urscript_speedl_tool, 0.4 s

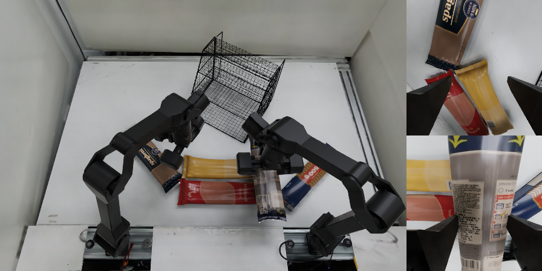R 186 845 346, 0 100 -1, 100 0 2, 60. L -64 857 428, 0 100 0, 44 0 90, 85. Camera 959, 0 87 49, 100 0 0

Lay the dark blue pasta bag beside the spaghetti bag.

speedl(in_tool([0.027, -0.178, 0.037, 0.01, -0.01, -0.01]), a=5) # right
rq_move(148) # right
speedl(in_tool([0.237, -0.071, -0.001, -0.01, 0.01, 0.80]), a=5) # left
rq_move(2) # left
